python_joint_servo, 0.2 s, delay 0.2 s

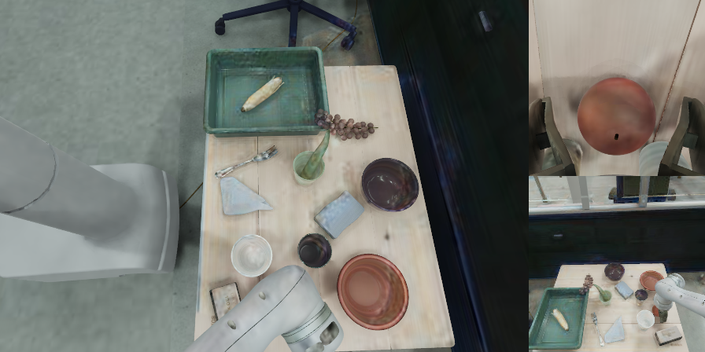R joints -28 57 48 81 -43 63 -64, 507 -276 31, 0 0 -100, -100 -7 -1, 119. Camera 462 -219 749, 2 33 -95, 100 -7 0
arm.servo_j([-0.480, 0.989, 0.834, 1.418, -0.754, 1.091, -1.115])
arm.gripper.move(0.119)

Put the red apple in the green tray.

arm.servo_j([-0.475, 1.000, 0.832, 1.417, -0.762, 1.084, -1.108])
arm.gripper.move(0.078)
